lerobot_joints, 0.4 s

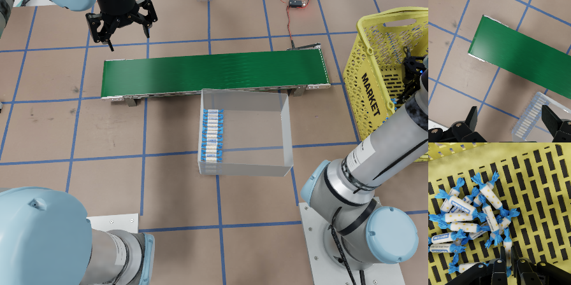R joints 41 -70 115 -133 -87 -123, 452 -657 26, 1 6 -100, 96 -27 0, 11. L joints -96 -90 -89 -91 93 -32, 477 199 342, -1 5 -100, 43 -90 -5, 89. Camera -38 20 897, 39 -2 -92, -6 -100 -1
{"right_j1.pos": 41.5, "right_j2.pos": -70.4, "right_j3.pos": 115.0, "right_j4.pos": -133.0, "right_j5.pos": -87.0, "right_j6.pos": -122.9, "right_grip.pos": 13, "left_j1.pos": -96.0, "left_j2.pos": -89.8, "left_j3.pos": -88.7, "left_j4.pos": -91.2, "left_j5.pos": 93.0, "left_j6.pos": -32.0, "left_grip.pos": 100}

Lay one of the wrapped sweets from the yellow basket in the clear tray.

{"right_j1.pos": 41.4, "right_j2.pos": -71.4, "right_j3.pos": 114.5, "right_j4.pos": -131.7, "right_j5.pos": -87.0, "right_j6.pos": -122.9, "right_grip.pos": 0, "left_j1.pos": -96.0, "left_j2.pos": -89.8, "left_j3.pos": -88.7, "left_j4.pos": -91.2, "left_j5.pos": 93.0, "left_j6.pos": -32.0, "left_grip.pos": 100}
